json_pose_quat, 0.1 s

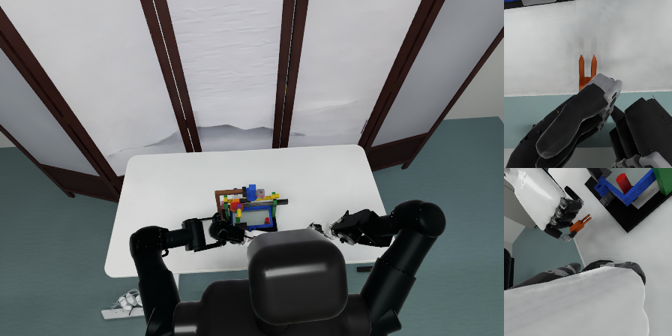R 313 -156 105, -13 82 -55, 71 -31 -63, 19, tips -18 142 184, -14 179 188, -25 143 149, -46 148 144, -68 151 138. L 273 -3 38, -30 5 -95, -7 -100 -3, 14, tips 45 121 189, 46 178 194, 49 130 149, 69 134 140, 89 138 129. Camera -104 41 1182, 57 -2 -82, -4 -100 -1
{"right": {"position": [0.313, -0.156, 0.105], "rotation": [0.455, -0.798, -0.373, -0.132], "gripper": 0.019, "thumb": [-0.018, 0.142, 0.184], "index": [-0.014, 0.179, 0.188], "middle": [-0.025, 0.143, 0.149], "ring": [-0.046, 0.148, 0.144], "little": [-0.068, 0.151, 0.138]}, "left": {"position": [0.273, -0.003, 0.038], "rotation": [0.020, -0.987, 0.030, 0.154], "gripper": 0.014, "thumb": [0.045, 0.121, 0.189], "index": [0.046, 0.178, 0.194], "middle": [0.049, 0.130, 0.149], "ring": [0.069, 0.134, 0.140], "little": [0.089, 0.138, 0.129]}}

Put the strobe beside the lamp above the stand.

{"right": {"position": [0.315, -0.160, 0.104], "rotation": [0.436, -0.787, -0.419, -0.118], "gripper": 0.025, "thumb": [-0.018, 0.143, 0.184], "index": [-0.014, 0.178, 0.188]}, "left": {"position": [0.282, -0.033, 0.039], "rotation": [-0.009, -0.989, 0.039, 0.139], "gripper": 0.000, "middle": [0.049, 0.130, 0.148]}}
